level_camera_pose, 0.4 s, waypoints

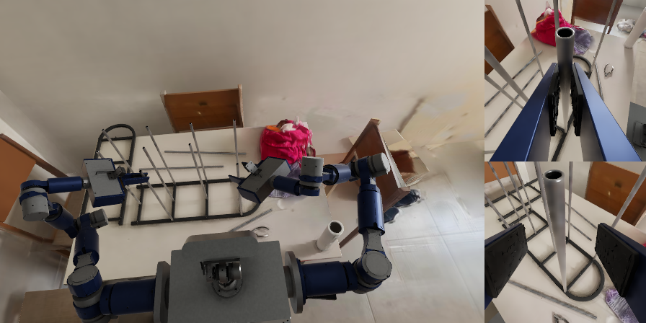R -33 822 483, -62 58 53, 66 1 75, 60. L -357 816 462, 72 57 40, 49 0 -87, 9. Camera 1228, -2 84 54, 100 3 0
R492705371438558553566501575060 L411704365572557540549500413009

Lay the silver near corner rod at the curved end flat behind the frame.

R492705371438558553566501575034 L411704366572557540548501412000
